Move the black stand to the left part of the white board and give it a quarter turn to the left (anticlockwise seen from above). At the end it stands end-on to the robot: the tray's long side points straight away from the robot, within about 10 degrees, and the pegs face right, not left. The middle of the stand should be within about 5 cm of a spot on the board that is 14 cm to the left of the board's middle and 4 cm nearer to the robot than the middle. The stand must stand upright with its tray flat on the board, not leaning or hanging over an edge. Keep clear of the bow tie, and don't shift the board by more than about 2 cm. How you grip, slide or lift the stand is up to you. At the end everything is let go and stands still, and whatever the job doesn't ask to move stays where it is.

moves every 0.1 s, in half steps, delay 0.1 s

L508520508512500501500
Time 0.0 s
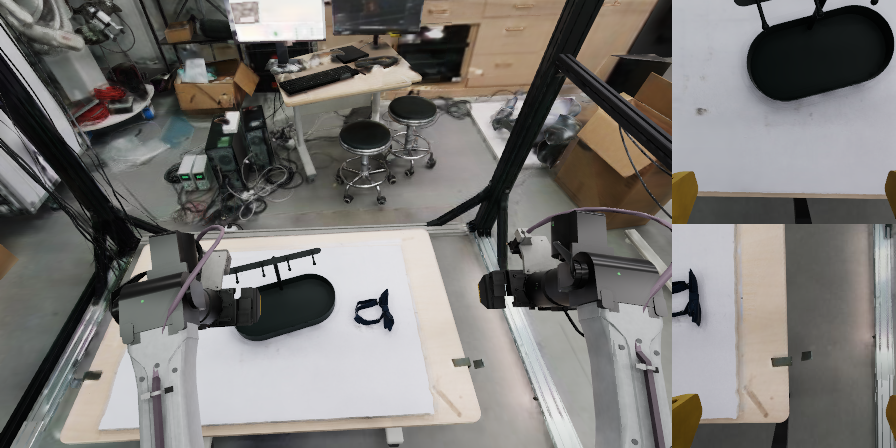C549 R578648330496590543600504501094 L440650323494587548599501510094

L516540517522500502500
L527554517532498502500
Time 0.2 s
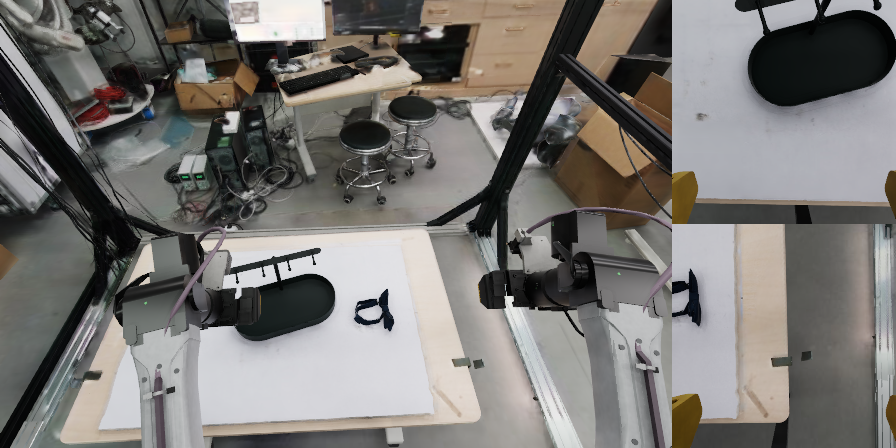C549 R578648330496590543600504501094 L440653325494586551599501510094

L535554517541498502500
L537558518543496503500
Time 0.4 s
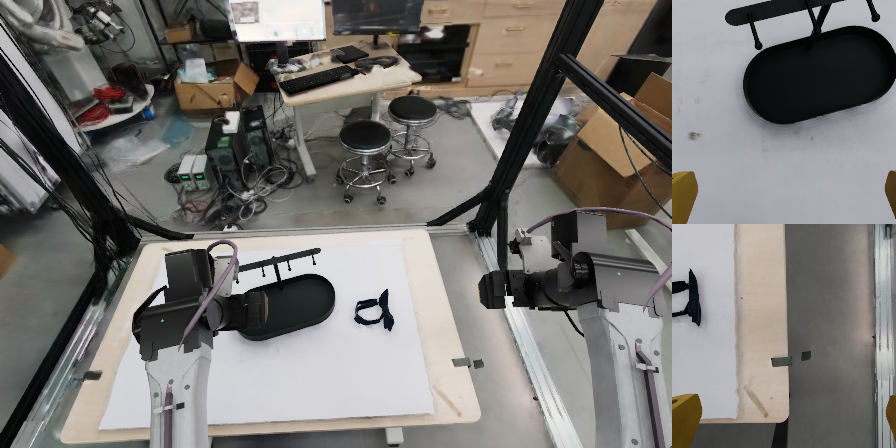C549 R578648330496590543600504501094 L442658328493579561600502509094

L532564519539494502500
L529566522537494499500
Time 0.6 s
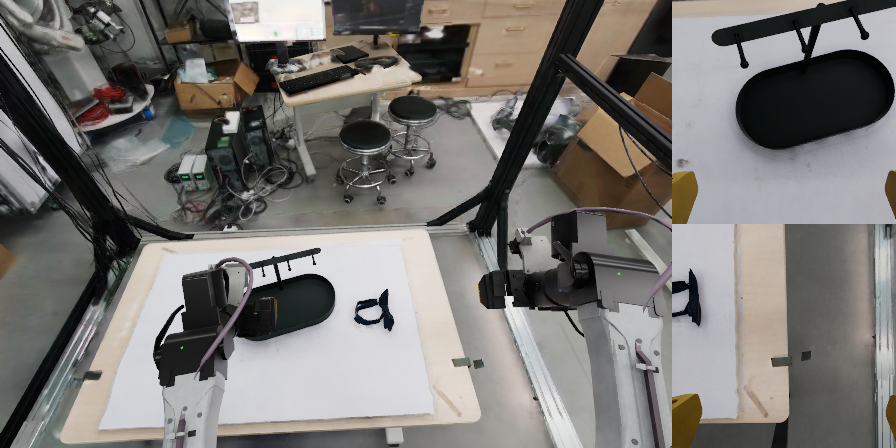C549 R578648330496590543600504501094 L445664331492570571600502508094

L525566523537494499500
L522564526539494500500
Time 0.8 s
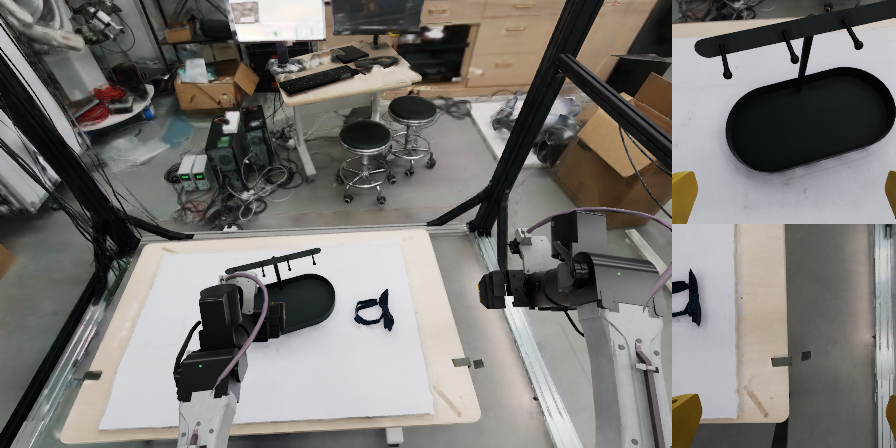C549 R578648330496590543600504501094 L448670334492560579600502508094

L522562528539494502500
L518560534537492501500
